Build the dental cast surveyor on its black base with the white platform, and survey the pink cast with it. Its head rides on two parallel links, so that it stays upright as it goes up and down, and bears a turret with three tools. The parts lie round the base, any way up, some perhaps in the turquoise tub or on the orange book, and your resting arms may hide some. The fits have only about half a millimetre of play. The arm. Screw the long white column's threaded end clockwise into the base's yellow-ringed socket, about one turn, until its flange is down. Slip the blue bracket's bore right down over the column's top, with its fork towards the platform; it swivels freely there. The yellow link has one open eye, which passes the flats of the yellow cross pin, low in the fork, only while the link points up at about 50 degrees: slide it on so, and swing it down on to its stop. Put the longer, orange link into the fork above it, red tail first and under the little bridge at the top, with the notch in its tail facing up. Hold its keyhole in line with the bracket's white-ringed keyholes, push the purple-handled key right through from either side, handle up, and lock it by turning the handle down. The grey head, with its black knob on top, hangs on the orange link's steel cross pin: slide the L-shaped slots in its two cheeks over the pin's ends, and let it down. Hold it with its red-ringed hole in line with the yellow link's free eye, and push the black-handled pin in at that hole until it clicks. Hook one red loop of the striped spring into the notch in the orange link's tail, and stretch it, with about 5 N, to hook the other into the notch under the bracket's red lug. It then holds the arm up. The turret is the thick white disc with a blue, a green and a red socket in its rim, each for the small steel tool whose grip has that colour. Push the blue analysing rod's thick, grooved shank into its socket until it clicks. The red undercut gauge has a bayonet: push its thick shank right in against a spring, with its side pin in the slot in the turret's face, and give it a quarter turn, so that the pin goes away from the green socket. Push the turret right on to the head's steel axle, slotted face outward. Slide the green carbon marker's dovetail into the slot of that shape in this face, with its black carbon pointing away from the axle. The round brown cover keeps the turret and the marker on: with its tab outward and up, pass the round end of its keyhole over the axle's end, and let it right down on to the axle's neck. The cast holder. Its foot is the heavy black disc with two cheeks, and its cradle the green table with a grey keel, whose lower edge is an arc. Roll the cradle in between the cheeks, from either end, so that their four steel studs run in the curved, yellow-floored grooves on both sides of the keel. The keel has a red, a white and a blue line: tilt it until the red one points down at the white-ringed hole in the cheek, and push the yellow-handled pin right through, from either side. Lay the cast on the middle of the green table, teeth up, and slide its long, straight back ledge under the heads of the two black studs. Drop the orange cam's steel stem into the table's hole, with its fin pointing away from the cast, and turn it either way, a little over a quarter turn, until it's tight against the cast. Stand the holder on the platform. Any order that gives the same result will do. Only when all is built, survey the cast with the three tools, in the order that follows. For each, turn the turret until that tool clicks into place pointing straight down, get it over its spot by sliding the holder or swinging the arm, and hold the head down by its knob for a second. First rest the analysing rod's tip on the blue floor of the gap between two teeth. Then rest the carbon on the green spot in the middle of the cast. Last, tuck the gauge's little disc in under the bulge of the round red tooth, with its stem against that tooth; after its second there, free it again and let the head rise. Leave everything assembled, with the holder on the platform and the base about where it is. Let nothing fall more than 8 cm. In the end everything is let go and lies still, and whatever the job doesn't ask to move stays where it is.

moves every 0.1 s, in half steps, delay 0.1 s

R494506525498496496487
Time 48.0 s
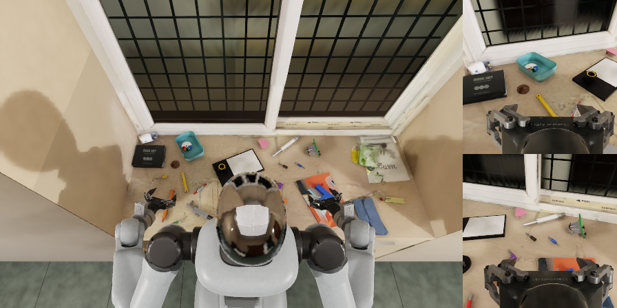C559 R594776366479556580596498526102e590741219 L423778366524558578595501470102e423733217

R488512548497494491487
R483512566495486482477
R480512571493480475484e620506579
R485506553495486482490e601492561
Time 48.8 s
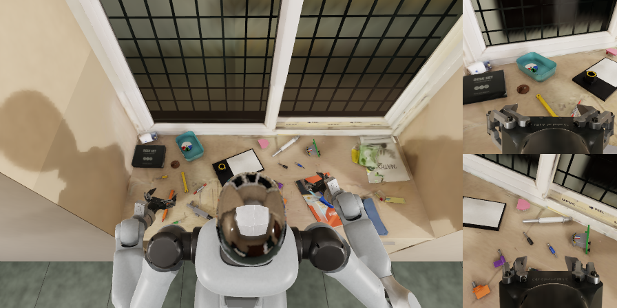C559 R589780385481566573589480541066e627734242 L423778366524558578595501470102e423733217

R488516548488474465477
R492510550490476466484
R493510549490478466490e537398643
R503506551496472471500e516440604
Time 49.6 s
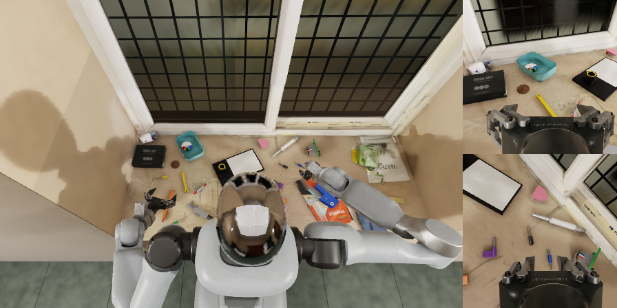C559 R582786398485578561564461566038e652701288 L423778366524558578595501470102e423733217

R515498530492494473500e490382620
R512500545488484462500e468342668
R518500561487476449500e444312705
R545494575485470434500e417280723
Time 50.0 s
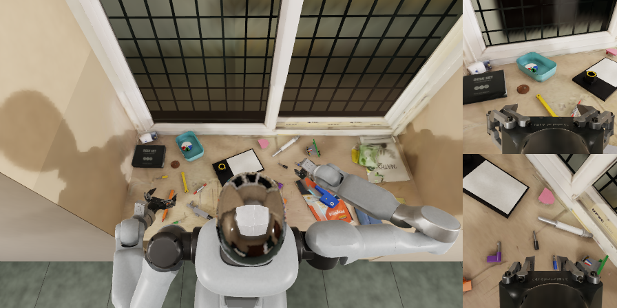C559 R574788400483580557561463570038e650695300 L423778366524558578595501470102e423733217

R581490586487468420500e389260722
R609480598491470415500e365262701
R615468583498482433500e382308630
R575468574500484451500e396378586
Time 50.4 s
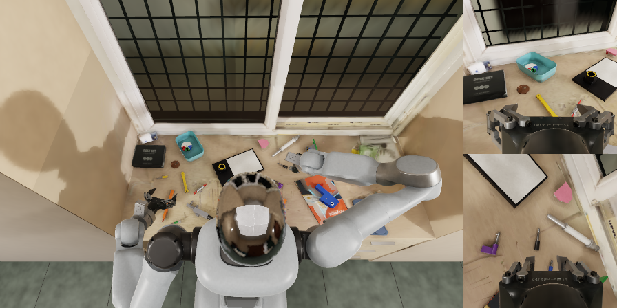C559 R575791409499588548533455583038e637672331 L423778366524558578595501470102e423733217

R518498547492482465500
R494506547491478467500
R494508547491478467500e383458577
R494510547491478467500e368458574
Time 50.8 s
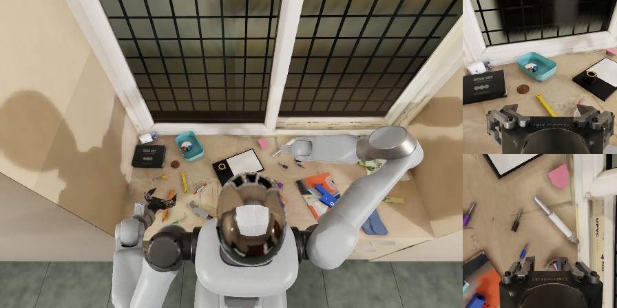C559 R580790418514588546512453587038e620657346 L423778366524558578595501470102e423733217

R494506550491476467500
R496506548491478467500
R494510547491478467500e375494547
R494512547490478469500e375504542
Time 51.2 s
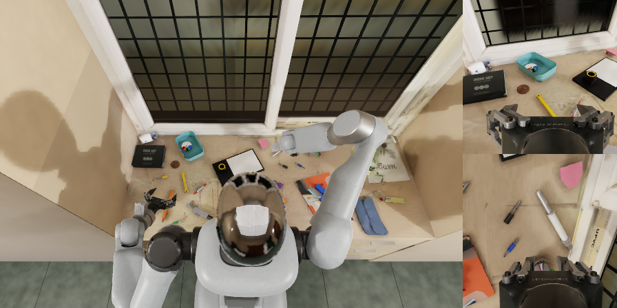C559 R579793427528586542485460591038e594652359 L423778366524558578595501470102e423733217

R496510548491478467500
R497512549491478467500
R492514546490476469500
R494516550490478469500e446550525
